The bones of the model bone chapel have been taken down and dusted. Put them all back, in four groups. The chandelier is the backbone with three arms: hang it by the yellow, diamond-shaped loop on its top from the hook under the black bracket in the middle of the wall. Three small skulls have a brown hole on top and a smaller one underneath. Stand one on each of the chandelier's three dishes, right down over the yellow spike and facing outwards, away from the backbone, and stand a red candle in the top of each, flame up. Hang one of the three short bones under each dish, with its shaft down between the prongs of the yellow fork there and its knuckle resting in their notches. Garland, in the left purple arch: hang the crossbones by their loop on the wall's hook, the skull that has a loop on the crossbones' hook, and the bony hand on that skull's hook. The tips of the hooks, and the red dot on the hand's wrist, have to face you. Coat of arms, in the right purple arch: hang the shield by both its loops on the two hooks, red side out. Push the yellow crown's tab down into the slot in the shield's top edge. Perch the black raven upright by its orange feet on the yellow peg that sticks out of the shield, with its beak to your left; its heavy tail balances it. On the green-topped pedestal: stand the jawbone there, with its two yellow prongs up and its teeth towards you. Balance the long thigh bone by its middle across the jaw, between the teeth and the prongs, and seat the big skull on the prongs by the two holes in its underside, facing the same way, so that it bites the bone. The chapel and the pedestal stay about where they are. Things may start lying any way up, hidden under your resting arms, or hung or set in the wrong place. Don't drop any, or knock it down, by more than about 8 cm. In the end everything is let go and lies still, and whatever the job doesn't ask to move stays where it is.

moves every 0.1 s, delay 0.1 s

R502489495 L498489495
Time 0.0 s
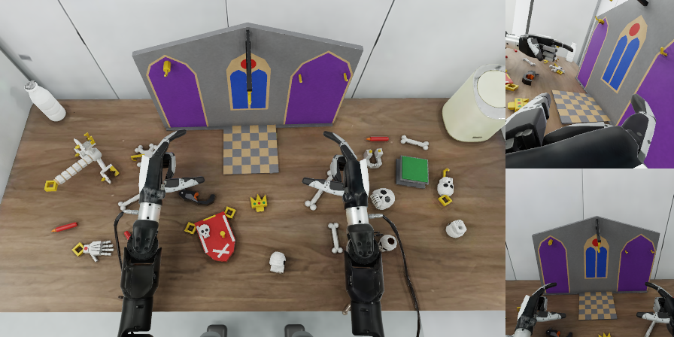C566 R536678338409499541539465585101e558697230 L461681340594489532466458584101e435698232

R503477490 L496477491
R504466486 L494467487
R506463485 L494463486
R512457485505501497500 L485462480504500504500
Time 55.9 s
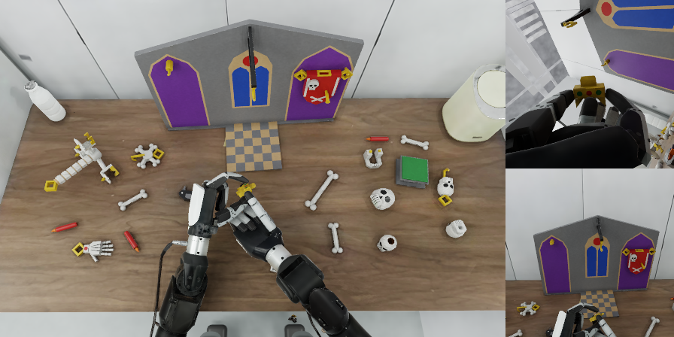C566 R494679317456437564475577559039e560697229 L494679318597495522479440577025e446701218

hold
hold
hold
L490498496
L480496492
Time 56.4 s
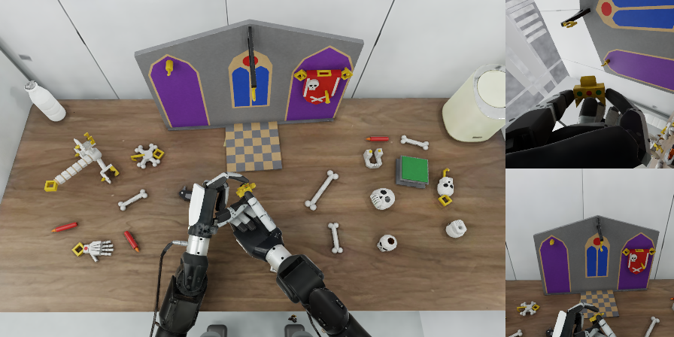C566 R494679317456437564475577559039e560697229 L494678317598494521479440578025e445701217

L472493489
L467495488
R503500502502501497490 L463493491501495505500
R506499504504502494490 L461491495503492508500
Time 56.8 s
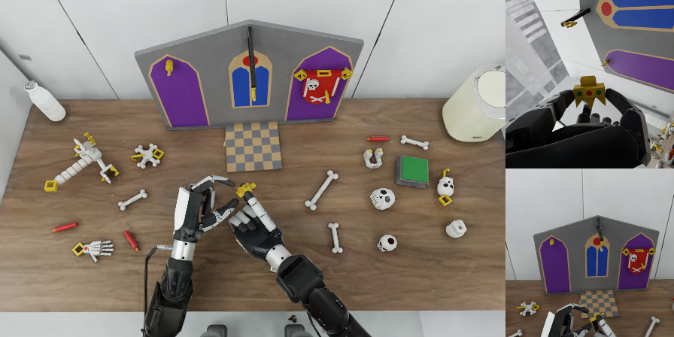C566 R494679317456437564476577559039e560697230 L483676314597495523479440577025e439701214

R508499505506503492490 L461489497504492509500
R508498505507503491490 L461489498505491510500
R509497506508503490490 L460489498505490511500
R509496506508503490490 L461489498504491510500
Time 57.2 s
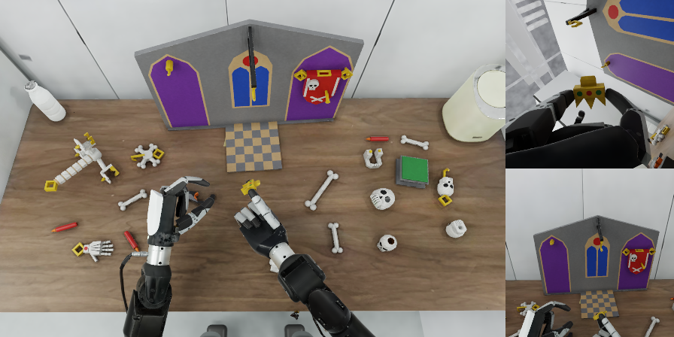C566 R497678319451437560488573567039e562697231 L470672313594505534478433571025e432700211

R509496506508503490490 L461487499504490510500
R509496506508503489490 L460487499505490510500
R509496506508503489490 L462486498505490510500
R509496506508503489490 L461487499505490510500
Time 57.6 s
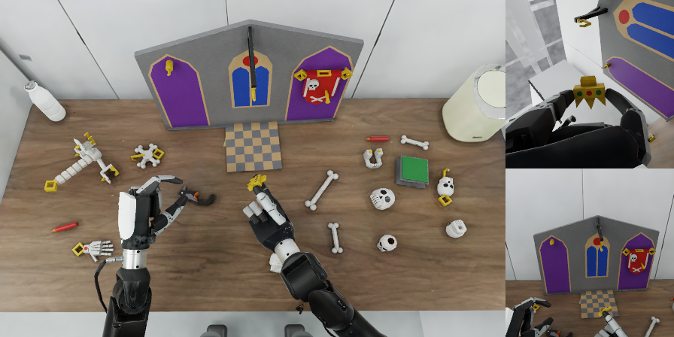C566 R501676321445438556501566575039e564696232 L456667313588515546479426564025e425698209

R509496506508502489490 L461486499505490510500
R508496506508502490490 L462487499505491510500
R508495506508503489490e504498503 L462486498505491511500
R507494505508503489490e504498503 L461486498505490511500
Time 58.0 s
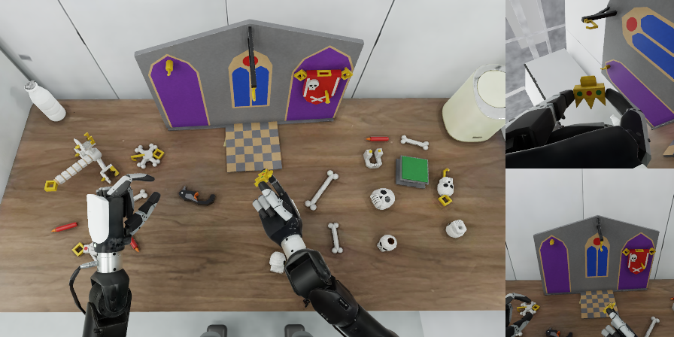C566 R505675323438441552514557581039e567695234 L442663313579522557482420557025e418696207

R507494505507502490490 L463485498505490510500
R508494506508503489490 L463486498505491510500
R509494506509503488490 L462486498505491511500
R507495505508502490490 L466488498504491510500e489494498
